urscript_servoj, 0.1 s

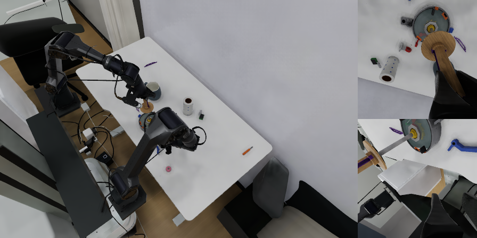R joints -3 129 -52 58 64 -41, 240 -140 139, -30 77 -56, -32 -64 -70, 36. L joints -50 115 -84 18 62 94, 296 22 242, 24 11 -97, -45 90 -1, 20. Camera -2 -611 1095, 34 43 -84, 78 -62 0
servoj([-0.0487, 2.2580, -0.9152, 1.0190, 1.1139, -0.7111]) # right
rq_move(164) # right
servoj([-0.8765, 1.9993, -1.4736, 0.3196, 1.0787, 1.6320]) # left
rq_move(204) # left

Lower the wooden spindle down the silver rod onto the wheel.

rq_move(161) # right
servoj([-0.8737, 2.0274, -1.4152, 0.3351, 0.9874, 1.6352]) # left
rq_move(255) # left
